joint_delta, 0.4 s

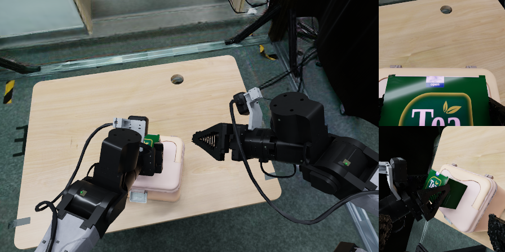R joints 34 75 73 -27 -20 45, 301 -32 316, 48 74 -47, 26 -63 -73, 93. L joints -32 80 65 -26 -10 -11, 361 120 219, 72 -24 -66, -30 -95 2, 83. Camera 72 57 810, 47 -9 -88, -19 -98 0

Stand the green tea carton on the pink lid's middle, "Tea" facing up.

R500500500500500500501 L497507495506473499511
